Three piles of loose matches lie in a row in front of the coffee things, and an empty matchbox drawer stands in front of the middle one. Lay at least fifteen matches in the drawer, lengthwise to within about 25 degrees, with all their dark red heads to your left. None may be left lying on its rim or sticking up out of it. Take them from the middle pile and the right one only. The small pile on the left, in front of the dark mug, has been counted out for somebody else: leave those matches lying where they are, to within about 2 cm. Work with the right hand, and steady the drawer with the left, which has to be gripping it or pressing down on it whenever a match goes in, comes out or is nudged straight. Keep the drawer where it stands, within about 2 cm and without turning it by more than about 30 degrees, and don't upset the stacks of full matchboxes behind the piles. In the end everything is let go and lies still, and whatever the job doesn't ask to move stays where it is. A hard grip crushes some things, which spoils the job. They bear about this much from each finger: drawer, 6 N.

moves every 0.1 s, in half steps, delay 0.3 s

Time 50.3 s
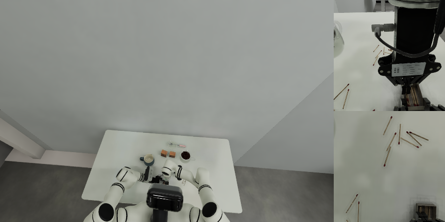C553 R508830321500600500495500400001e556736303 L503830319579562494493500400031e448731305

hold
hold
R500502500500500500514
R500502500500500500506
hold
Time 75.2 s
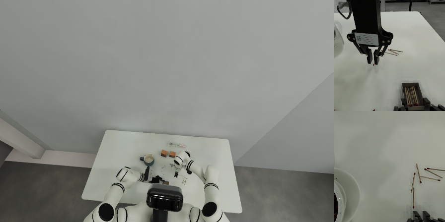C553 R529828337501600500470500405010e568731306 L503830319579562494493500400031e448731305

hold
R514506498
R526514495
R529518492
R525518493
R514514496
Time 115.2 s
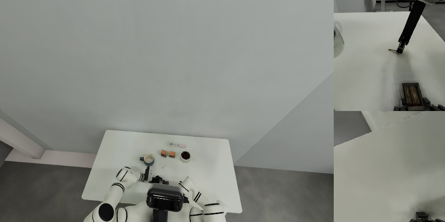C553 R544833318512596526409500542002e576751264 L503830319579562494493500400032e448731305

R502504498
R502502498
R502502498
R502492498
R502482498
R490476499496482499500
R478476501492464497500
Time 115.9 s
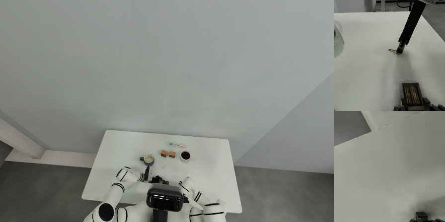C553 R544833318511596525409500542002e578751266 L503830319579562494493500400032e448731305

R460484503488436498500
R446494505486414500500
R444498507490408501500
R446498507492408501500
R446498507497406504500
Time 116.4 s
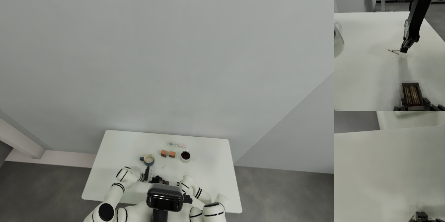C553 R537829317503598520400502506002e580748273 L503830319579562494493500400032e448731305

R445496509499406506500e500474546
R446498507503410508500e495478539
R440500504505412511500
R446502503507416511500
R453502508509424511500
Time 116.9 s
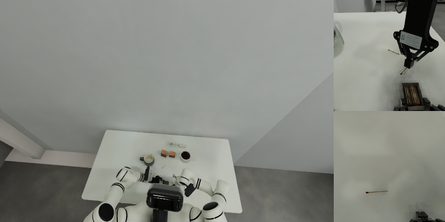C553 R520829317484598509440497420002e582740289 L503830319579562494493500400032e448731305

R469502506507454509500
R485500506505480505500e495500505
R498502502500492500500
hold
hold
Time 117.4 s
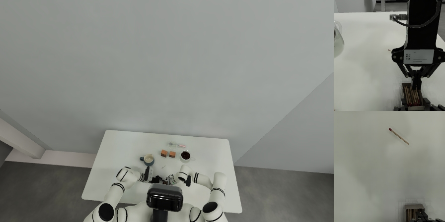C553 R509829317472596503493501400002e580735296 L503830319579562494493500400032e448731305

hold
hold
R500500500500500500514
R500500500500500500506
hold
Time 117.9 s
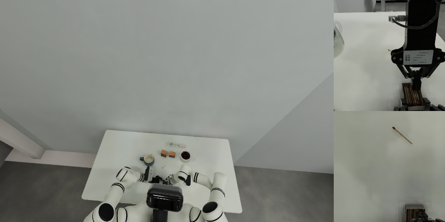C553 R509829317472596502493500400002e580735296 L503830319579562494493500400032e448731305

hold
hold
hold
hold
R500464500500500502507
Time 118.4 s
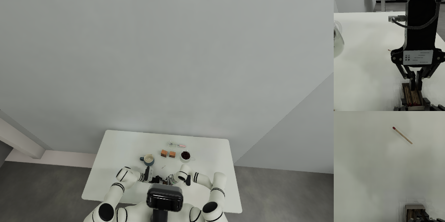C553 R509829317472596502493500400006e581734297 L503830319579562494493500400032e448731305

R502428500501500504507
R508414503503498512505
R516416502503498520500
R520454499501500522500
R522490499501502522500
R516502496500504514500e534506453
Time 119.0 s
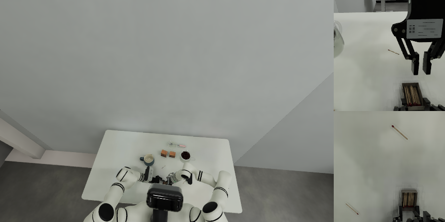C553 R509813316463593502495500400012e587731296 L503830319579562494493500400032e448731305

R512502500499506506500
R504502499
hold
hold
hold
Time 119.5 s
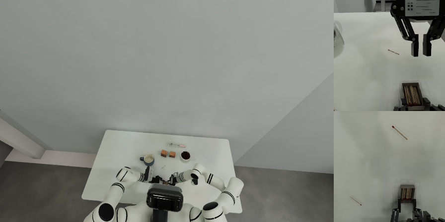C553 R512811316453588503494500400012e596729288 L503830319579562494493500400032e448731305

hold
L500500500500500500521
L500498500500500500521
L500498500500500500513
L500496500
L494488503
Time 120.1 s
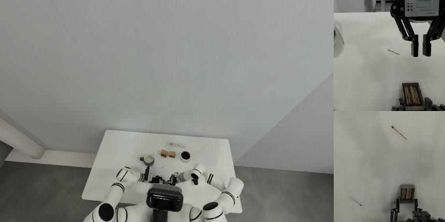C553 R512811316453588503494500400012e596729288 L503831319578562494493499400050e448730305

L488480503
L476464505e494458531
L469450506e490448535
L461448509
L465448510
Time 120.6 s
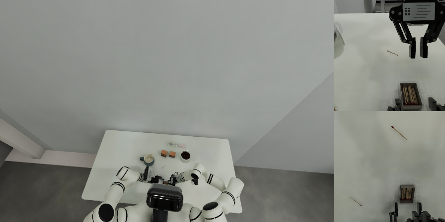C553 R512811316453588503494500400012e596729288 L501826318579561494493499400052e448726308

L475462507
L485476506
L492488503
L498496500
hold
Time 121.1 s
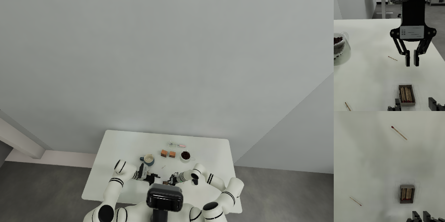C553 R512811316453588503494500400012e596729288 L494817320579562495494499400052e447717313

hold
hold
hold
hold
hold
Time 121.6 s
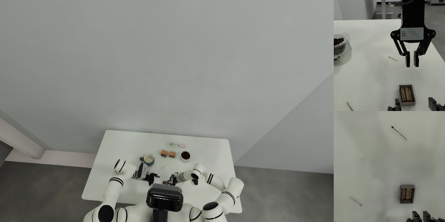C553 R512811316453588503494500400012e596729288 L493816320579562495493500400052e447716314

hold
hold
hold
hold
hold
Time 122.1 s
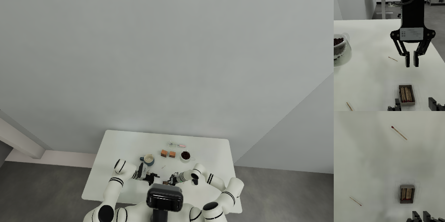C553 R512811316453588503494500400012e596729288 L493816320579562494493500400052e447716314

hold
hold
hold
hold
hold
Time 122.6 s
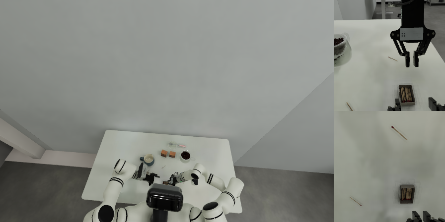C553 R512811316453588503494500400012e596729288 L493816320579562494493500400052e447716314

done
